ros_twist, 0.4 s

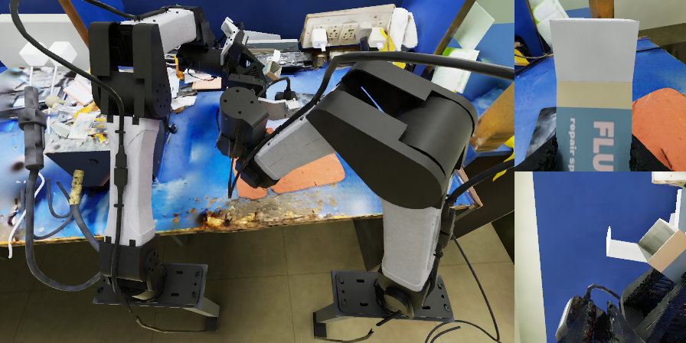R 385 37 217, 98 -17 10, 11 4 -99, 10. L 442 24 154, -13 -97 -22, -98 15 -9, 37. Camera -75 1 562, 53 5 -85, 5 -100 -3

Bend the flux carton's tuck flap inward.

right_twist: {linear: {x: 0.001, y: 0.001, z: 0.000}, angular: {x: 0.00, y: 0.00, z: 0.00}}
right_gripper: {position: 0.011}
left_twist: {linear: {x: 0.000, y: 0.000, z: 0.000}, angular: {x: 0.00, y: 0.00, z: 0.00}}
left_gripper: {position: 0.034}
